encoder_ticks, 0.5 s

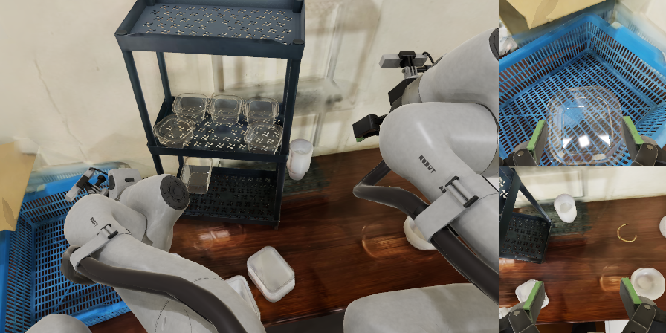R joints -3 -62 -8 -160 -2 127 -5, 355 -363 413, 50 2 -87, -1 -100 -3, 90. L joints 50 -59 -89 -162 -18 149 -78, 400 296 184, 33 69 -65, 90 -44 -1, 88. Camera -117 -2 925, 64 -12 -76, -18 -98 0
2010,1343,1956,232,2025,3495,1993,90,2612,1382,1040,206,1845,3745,1160,88

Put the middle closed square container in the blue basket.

2010,1343,1956,232,2025,3495,1993,90,2745,1389,971,199,1823,3790,1119,75
